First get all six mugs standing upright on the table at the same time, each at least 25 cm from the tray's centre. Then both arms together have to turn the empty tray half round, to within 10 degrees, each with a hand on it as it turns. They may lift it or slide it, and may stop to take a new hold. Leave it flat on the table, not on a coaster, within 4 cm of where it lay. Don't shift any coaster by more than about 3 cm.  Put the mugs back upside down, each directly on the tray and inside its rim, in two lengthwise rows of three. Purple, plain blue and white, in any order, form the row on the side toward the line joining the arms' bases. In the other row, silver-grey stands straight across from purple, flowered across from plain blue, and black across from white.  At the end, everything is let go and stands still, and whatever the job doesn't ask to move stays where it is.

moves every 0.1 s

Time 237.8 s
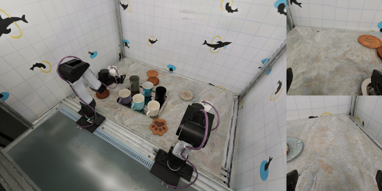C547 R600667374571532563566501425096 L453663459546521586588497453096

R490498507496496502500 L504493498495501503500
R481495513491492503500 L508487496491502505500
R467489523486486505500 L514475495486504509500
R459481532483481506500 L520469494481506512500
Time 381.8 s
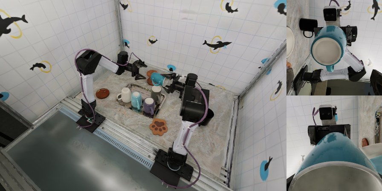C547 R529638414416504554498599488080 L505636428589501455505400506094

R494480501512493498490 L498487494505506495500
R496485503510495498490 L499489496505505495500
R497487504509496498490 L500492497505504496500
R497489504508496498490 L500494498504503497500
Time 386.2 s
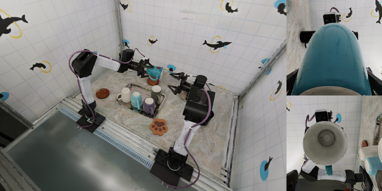C547 R542635409418501557500600497096 L515629424594511468508401487071

R536504466496525492500 L479507501530488525490
R540510471493530489500 L480515502530493530490
R544519474487532485500 L478519498529499533490
R545529473481531483500 L474519494529504534490
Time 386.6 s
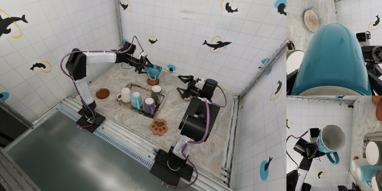C547 R554632400439511578512599496096 L513630427590542486534414461071

R544535471476528481500 L473520492528509534490
R542536469472525479500 L473522491526512535490
R541531468469520477500 L474529493523515536490
R541525466468516475500 L473534493521516538490
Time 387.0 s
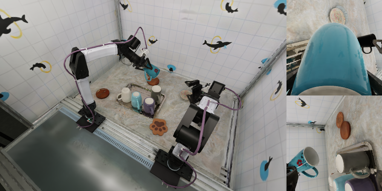C547 R568639394466540585529590469096 L509631428572569496552443437071

R539524463466511475500 L472533493520519538490
R537525459463507476500 L472529493519521537490
R534527458461502479500 L472525493517523536490
R534531458458499482500 L471524494515525536490
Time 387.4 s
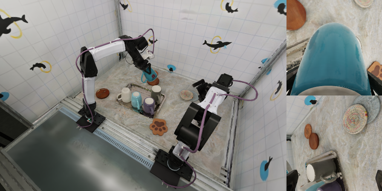C547 R581641388488569571548567444096 L506637429546589503552476418071

R532534456456496485500 L470528493512526537490
R530532454455493487500 L469531493510526537490
R528527453456489490500 L471544492505521532490
R527524452456487492500 L473553492501516527490
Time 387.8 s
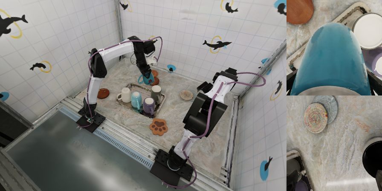C547 R594647381499591542562533429096 L504645430522597507536498407071

R525523452456484495500 L477559492497510521490
R522522451456483498500 L482564493495506518490
R512529457465487501500 L489561494495504514490
R502536461474492504500 L493555494496503510490
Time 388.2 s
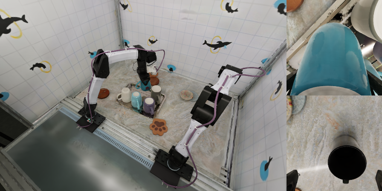C547 R603653375504599512574506433096 L501661430509599504531501405071

R494528467483496505500 L492537493497502508490
R493520474487499505500 L491522492497502506490
R495513481491500504500 L490513491497502506490
R495510484492501504500 L487511490496502507490
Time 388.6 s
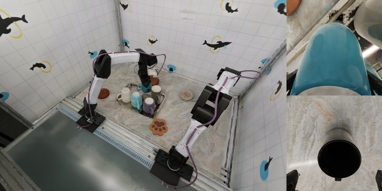C547 R603656372503600506576501435096 L503666431510599505531502405071

R495510485493501505500 L485511488496502508490
R494510485493501505500 L484511488496501508490
R494509486493501505500 L485511489496501507490
R494508488494501505500 L487508491496501506490
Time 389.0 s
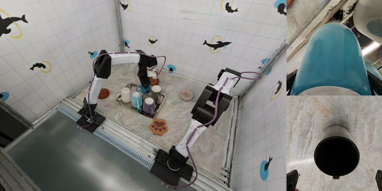C547 R602658370502600502575500434096 L501668430507600503530501404071

R495505492496501503500 L491503494497500504490
R497503495 L494501496498500503490
R498500498 L496500497
L498500498
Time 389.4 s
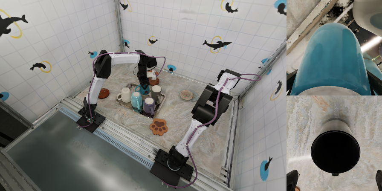C547 R601659368499600499575500434096 L499668429504600502529500404071

hold
R501499501
R501499501
R501499502
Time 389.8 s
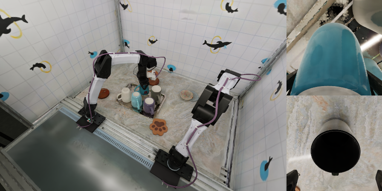C547 R601659368499600499575500434096 L499669428503600501529500404071

R501499501 L502499501
R501499501 L502499501
R501499501 L502498501
R501499501 L502498501
R501499501 L502498501
R501510502 L503506501500500500490
R502521503 L503514502499500502490
R502532504 L504517502
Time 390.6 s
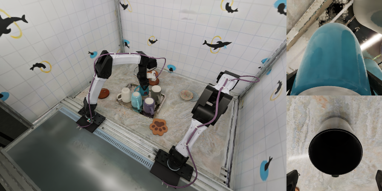C547 R600663367498600497575500434096 L499671428501600500529499404071

R504537506 L504516502499500502490
R507536508503500497500 L505510503
R508535510504500497500 L506505503
R508524511504500497500 L506502503
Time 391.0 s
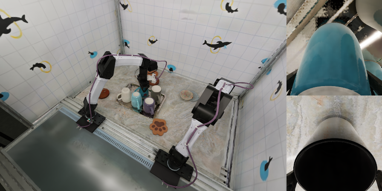C547 R600672366497600496575500434096 L498675428498600498529499404071

R507514510504500497500 L506500503
R506507509503500497500 L505500503
R505504507503500498500 L505500503
R503504505 L505500503
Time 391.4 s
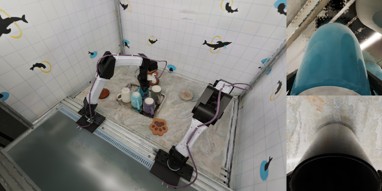C547 R601675367499600498575500434096 L499675428499600498529499404071

R502504504 L504500502
R501504503 L503500502
R501502503
R501501502
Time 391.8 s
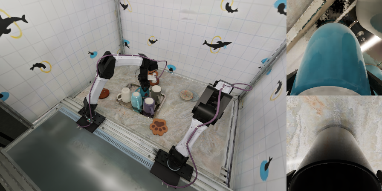C547 R602675368500600499575500434096 L500675429500600499529499404071

hold
hold
hold
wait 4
R500500500499500500469 L499500500500500501522
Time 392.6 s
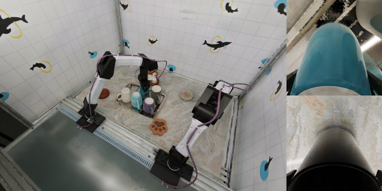C547 R602676368500600500575500434088 L500675429500600499529499404074

R500500500499500500469 L499500500500500501522
R500499500499500500484 L499500500499500501516
R500499500500500500485 L498502499
R500499500500500500485 L497503498
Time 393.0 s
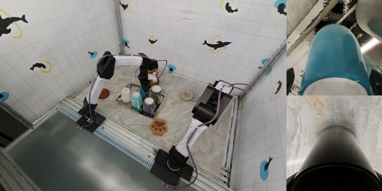C547 R602676368499600500575500434080 L501674429501600500529500404092

R500499500500500500485 L496503498
L496503498
L497503498
R500485500 L497487499500500501500
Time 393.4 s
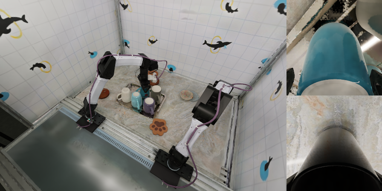C547 R602676368499600500575500434080 L500675429500600499529499404092

R500471500 L499470499
R495456503503502500490 L499452500501500498500
R491444505507504500490 L498443499501499497500
R477447511517509502490 L494449496498493493500
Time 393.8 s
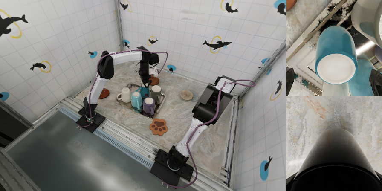C547 R602669370499600501574501432080 L503662430505600502529500404092

R464449516526513503490 L492455494495486488500
R454448524534514506490 L493468493491479481500
R451449533540514507490 L496469495489474474500
R453451542543512510490 L502472498488471468500
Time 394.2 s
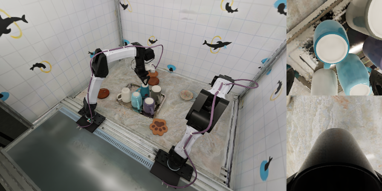C547 R589659372494597523562521425080 L498655427515599495545489412092

R455452548545510513490 L513474501488471463500
R455450551545506516490 L520474502487472461500
R453447553546502518490 L523472503486473459500
R451445554546498520490 L525468505484476457500
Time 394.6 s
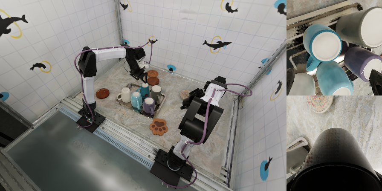C547 R575654381482584551548553430080 L498654426542590490562463431092

R448443553547495522490 L524465505483478456500
R447441553546491523490 L524462505481481455500
R445439552546488524490 L523459504480485455500
R444436551545483524490 L522455503478490455500
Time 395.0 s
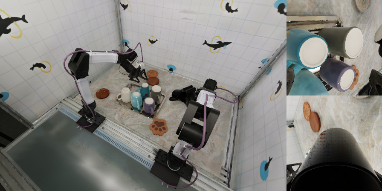C547 R562653391466565568532576444080 L500653426568572487561435454092

R443434548545480524490 L521451503478493454500
R443435545543475524490 L518448501477500455500
R442442541540471524490 L514445498477505455500
R442447535534467521490 L512441497478513458500
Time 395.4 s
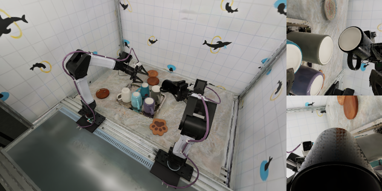C547 R546648406441531575510595469080 L505647427591535478533407486092

R439446530532463518490 L508446494479520463500
R445445521529464513490 L504455493484524472500
R455440514528467507490 L497461489489525479500
R472438503528477501490 L493466488497520485500
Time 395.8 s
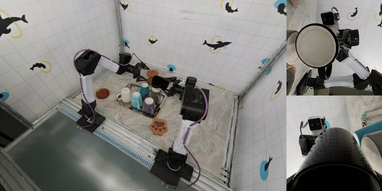C547 R531646416420510559496597478080 L508640427591507459510401506092

R484445496526484498490 L491470490503513488500
R489457491521489496490 L492472494507508490500
R491465492518492496490 L493478497507505492500
R493469494517493496490 L494483499507503493500
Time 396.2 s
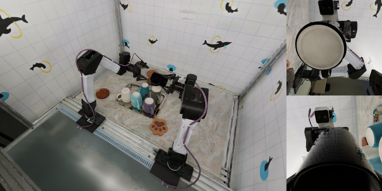C547 R530641416416505554495599483080 L508637426588502452506400507092

R493469495517494495490 L494486500506502494500
R494472496516495495490 L495488500506501494500
R496477497513497496490 L497490500505501495500
R497483497510499497490 L498494499504500497500
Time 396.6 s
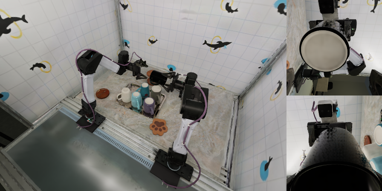C547 R528637415413502550497600492080 L507634426587500450502400503092

R499487498508500498490 L499497499
R500490499505501498490
R500493500503501499490
R500495500
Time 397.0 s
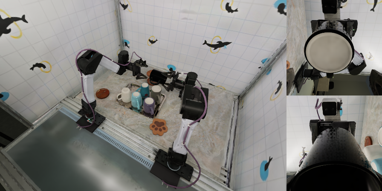C547 R528635414413500549499600497080 L506633426587500450501400502092

R501496500
R501497501
hold
hold
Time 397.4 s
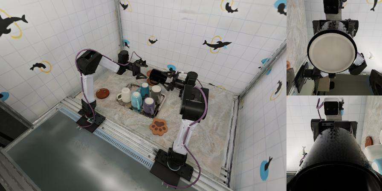C547 R528634414413500549499600498080 L506633425587500450501400501092

hold
hold
hold
hold
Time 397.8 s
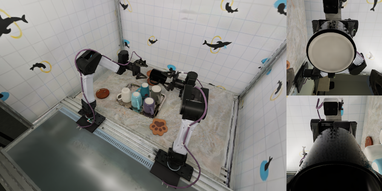C547 R528634414413500549499600498080 L506633425587500450501400501092

L511502495
L523503491
L533503485
L541502480
L543504483
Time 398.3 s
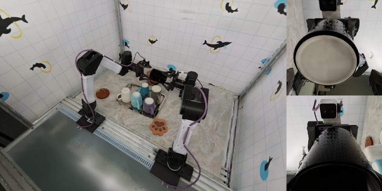C547 R528633414413500550499600499080 L513632420586500449500400500092

L542507487
R497502500 L533509490
R492502499 L526508489
R491502498 L518506491499501500474
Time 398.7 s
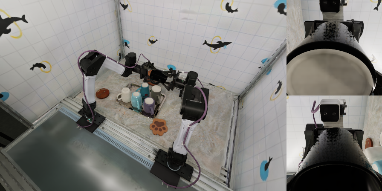C547 R528633415413500550500600499080 L520633416586501449502400502086

R498503499 L512505502499499500474
R504504500 L510503505500499499486
R504505500 L510503505500499499487
R504504499 L508503505500498499487
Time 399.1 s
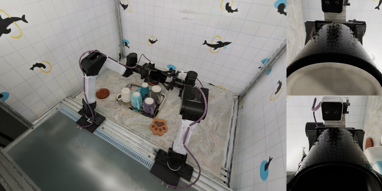C547 R528633415414500550500600499080 L521633416585501448502400502080

R502504499498500501517 L506502505
R500503499499500501517 L504502505501497499490
R500503498499499500513 L503501504
R500503498 L500495499
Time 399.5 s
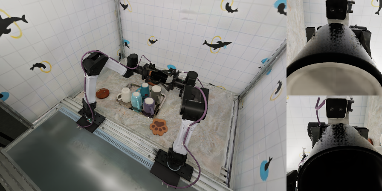C547 R528633415414500550500600499096 L523635418587501452503400503080

R500503498 L499495498
R500503499 L498495496502502498490
R509503494 L486495502503502499490
R518503490 L474495509503500499490
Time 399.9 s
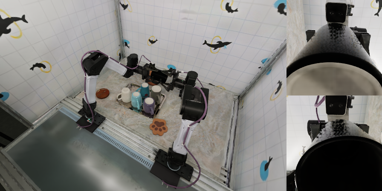C547 R528633414413500549500600499096 L523635419588501453502400502080

R525503485 L466495513510492502490
R531503481 L460494514515484505490
R528503480 L459493510522481510490
R523504480 L462494509527480514490
